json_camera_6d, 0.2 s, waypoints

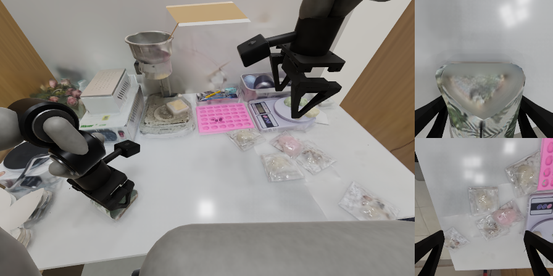R 159 -78 330, 0 69 72, -4 -72 69, 89. L -227 144 410, 1 69 72, 90 31 -31, 72. Base. Camera 427, 0 -69 -72
{"right": {"position": [0.159, -0.078, 0.330], "rotation": [-0.999, 0.030, -0.025, -0.039, -0.724, 0.689], "gripper": 0.089}, "left": {"position": [-0.227, 0.144, 0.410], "rotation": [0.438, -0.651, 0.620, 0.899, 0.311, -0.309], "gripper": 0.072}, "base": [0.000, 0.000, 0.000]}

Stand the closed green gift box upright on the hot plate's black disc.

{"right": {"position": [0.159, -0.078, 0.330], "rotation": [-0.999, 0.030, -0.026, -0.040, -0.724, 0.689], "gripper": 0.089}, "left": {"position": [-0.227, 0.144, 0.410], "rotation": [0.439, -0.651, 0.619, 0.899, 0.311, -0.310], "gripper": 0.069}, "base": [0.000, 0.000, 0.000]}
